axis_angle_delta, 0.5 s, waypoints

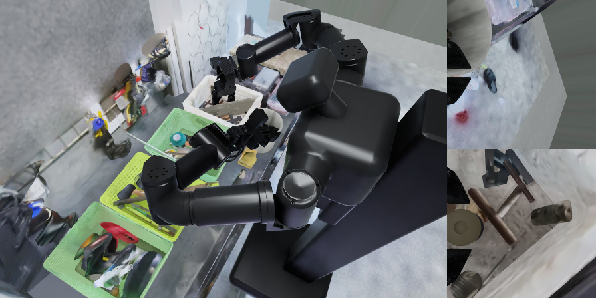R 445 -261 47, 8 -6 -99, -63 -77 -1, 53. L 150 -154 152, -44 -77 -46, -83 55 -11, 9. Camera 28 504 998, 26 -48 -83, -88 -48 0

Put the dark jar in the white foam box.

right position: -0.6 0.2 4.7; rotation: 0.03 0.93 0.37 0.2; gripper: 5.4
left position: 0.0 0.1 1.0; rotation: 0.63 0.59 -0.50 0.7; gripper: 3.3
